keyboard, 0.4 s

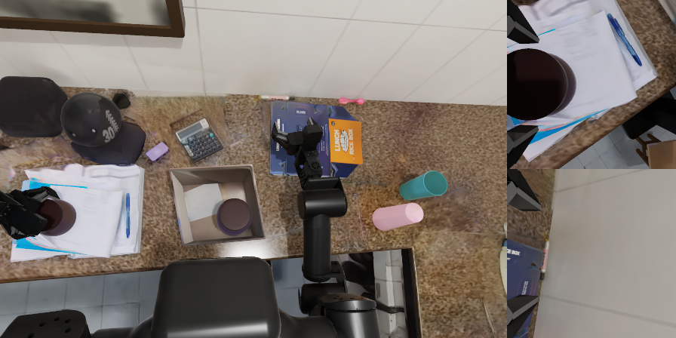R 210 820 410, -17 26 95, 98 1 18, 107. L -504 890 98, 19 98 -8, -48 2 -88, 107. Camera 992, 10 96 28, 99 -11 0

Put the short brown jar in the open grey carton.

L> f3 j1 x33
